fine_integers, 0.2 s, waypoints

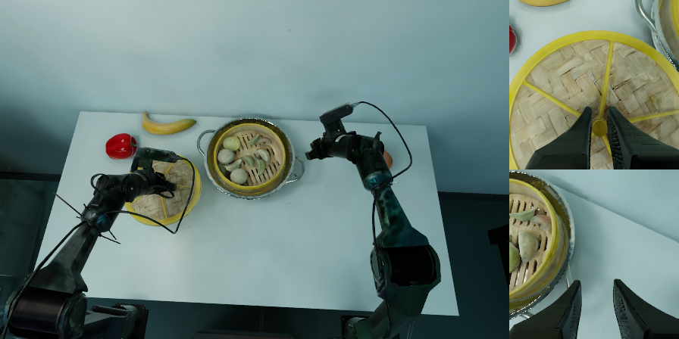R 477 -189 162, 46 27 -84, 49 -87 -1, 30. L 355 248 140, 42 -7 -90, -13 -99 1, 13. Camera 52 -27 982, 38 2 -92, 5 -100 0
47706,-18861,16181,-27833,-7226,-8064,2978,35495,24809,13966,30198,-1998,6765,1316

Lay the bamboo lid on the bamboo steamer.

47666,-18784,16129,-27933,-7097,-8005,2987,36148,25086,15372,30117,-1974,7391,0
